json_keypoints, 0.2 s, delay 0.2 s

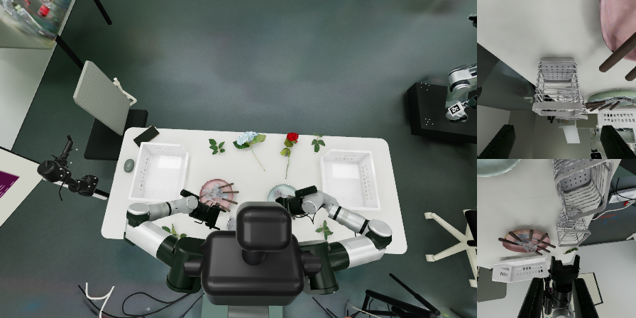R 211 -127 231, -8 67 -74, -99 5 15, 27. L 177 143 136, -22 -67 -71, 95 -31 0, 86. Camera 49 44 1434, 35 0 -94, 1 -100 0
{"right": {"points": [221.0, -207.0, 319.7, 234.0, -128.1, 227.2, 187.7, -126.0, 234.4]}, "left": {"points": [203.4, 224.2, 220.1, 227.1, 127.0, 135.3, 126.5, 159.6, 135.7]}}

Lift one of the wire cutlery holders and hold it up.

{"right": {"points": [213.8, -216.1, 300.3, 215.4, -164.7, 189.4, 183.8, -138.9, 210.4]}, "left": {"points": [203.8, 224.0, 220.4, 227.5, 126.9, 135.5, 126.9, 159.5, 135.9]}}
